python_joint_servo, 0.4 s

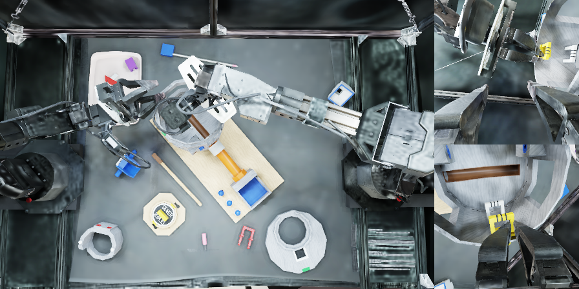R joints -20 27 -23 -5 74 -57, 201 24 163, 16 16 -97, 76 61 23, 2. L joints 42 -8 64 29 -64 66, 189 126 226, 28 -96 5, -14 -10 -99, 53. Camera 7 6 846, 10 -2 -99, 0 -100 2
right.servo_j([-0.349, 0.465, -0.401, -0.094, 1.292, -1.003])
right.gripper.move(0.002)
left.servo_j([0.736, -0.136, 1.123, 0.504, -1.121, 1.148])
left.gripper.move(0.053)

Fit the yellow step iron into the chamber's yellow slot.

right.servo_j([-0.344, 0.472, -0.384, -0.098, 1.284, -0.996])
right.gripper.move(0.000)
